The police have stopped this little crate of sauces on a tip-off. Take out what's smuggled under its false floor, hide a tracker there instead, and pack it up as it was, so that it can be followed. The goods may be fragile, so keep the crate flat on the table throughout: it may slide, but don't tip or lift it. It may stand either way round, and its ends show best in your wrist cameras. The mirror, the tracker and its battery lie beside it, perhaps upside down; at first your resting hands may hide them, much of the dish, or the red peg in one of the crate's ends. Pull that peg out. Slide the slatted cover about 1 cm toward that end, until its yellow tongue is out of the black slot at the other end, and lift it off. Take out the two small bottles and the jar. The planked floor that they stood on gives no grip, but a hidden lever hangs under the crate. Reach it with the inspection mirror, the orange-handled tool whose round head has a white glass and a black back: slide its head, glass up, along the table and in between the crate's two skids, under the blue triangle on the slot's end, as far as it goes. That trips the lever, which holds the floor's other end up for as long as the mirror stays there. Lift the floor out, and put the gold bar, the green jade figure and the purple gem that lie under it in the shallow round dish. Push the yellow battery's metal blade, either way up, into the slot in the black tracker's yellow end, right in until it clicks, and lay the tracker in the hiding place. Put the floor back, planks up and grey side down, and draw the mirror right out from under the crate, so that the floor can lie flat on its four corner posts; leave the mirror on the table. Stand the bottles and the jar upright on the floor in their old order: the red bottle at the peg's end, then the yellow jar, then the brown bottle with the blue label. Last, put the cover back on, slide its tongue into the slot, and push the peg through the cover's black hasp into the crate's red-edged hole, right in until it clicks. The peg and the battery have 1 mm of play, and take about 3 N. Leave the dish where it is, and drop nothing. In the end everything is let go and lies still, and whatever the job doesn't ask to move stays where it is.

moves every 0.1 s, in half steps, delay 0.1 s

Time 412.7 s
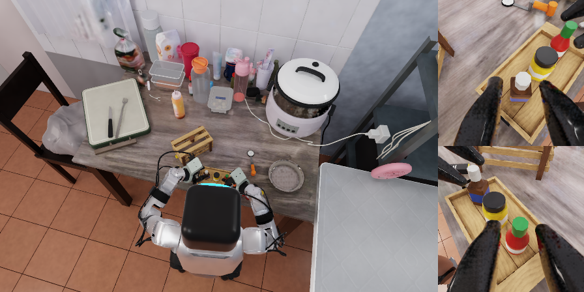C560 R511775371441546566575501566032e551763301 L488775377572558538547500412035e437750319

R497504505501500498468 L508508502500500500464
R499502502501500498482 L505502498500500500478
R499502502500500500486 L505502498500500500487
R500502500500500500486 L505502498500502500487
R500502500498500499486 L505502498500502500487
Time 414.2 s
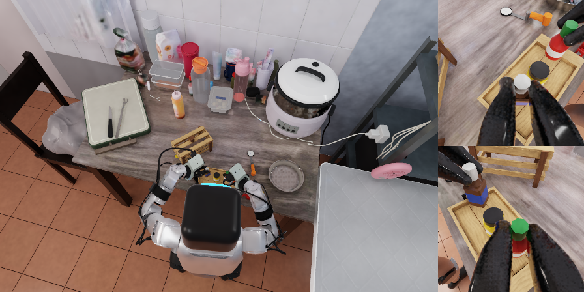C560 R510769373442548566575500566014e550761306 L490769377572558537546500411013e437748322

hold
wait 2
R513496527502506501490 L499492527500492500490
R526492554502510501490 L498486555500486500490
R536494573500512500490 L495484574497480501490
R528500553498510499490 L491496556496484503490
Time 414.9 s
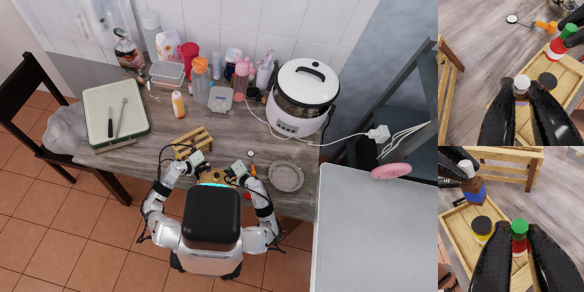C560 R512767378443546568577500564014e550760309 L491766383571557540549501413013e439746326

R541516546498514499490 L488510553496482503490
R555526547498518499490 L487518559497478501490
R566528555500522500490 L491518570499474502490
R551520540501518498490 L491514552501480503490
R552528530501518498490 L489540530499480502490
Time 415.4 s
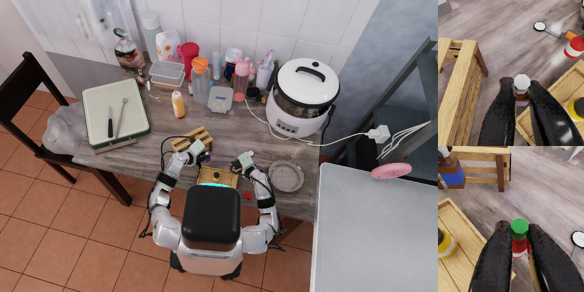C560 R521771389451547573584501555014e550758314 L490767395565558549561499421013e445744332

R557536525503520499490 L489562517501480503490
R568546529502524501490 L490576515501476503490
R552536521500518500490 L489554512501482503490
R537542515501514498490 L494550508502490501490
R526552511501510498490 L495556504502494501490
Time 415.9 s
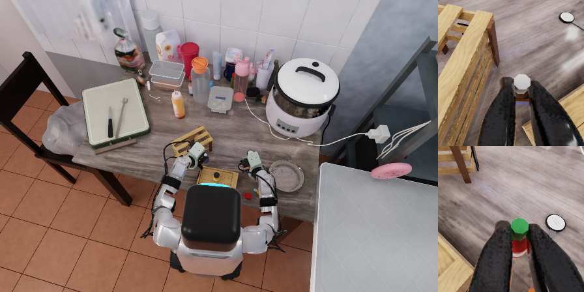C560 R532779394461547579590502543014e550758313 L488778399557559558572499431013e449747330

R519544508501506498490 L502546501
R512528504 L500528500
R504516502 L503516499
R498510499 L505512498
R496506500 L506510497
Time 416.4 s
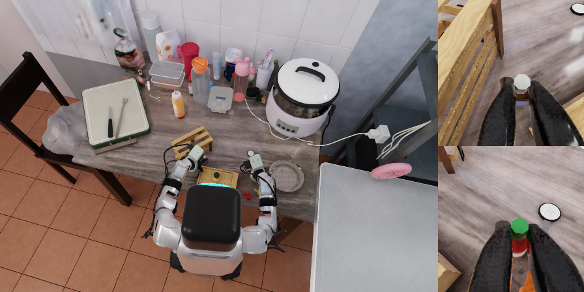C560 R535785395465547581592502539014e549759313 L487785400555558560574499433013e451749330

R496504500501500498516 L504506497501502503517
R496504500501500498516 L505504498501502503517
R496504498501498498513 L506506497500502504514
L505506496
R503460486 L496460486
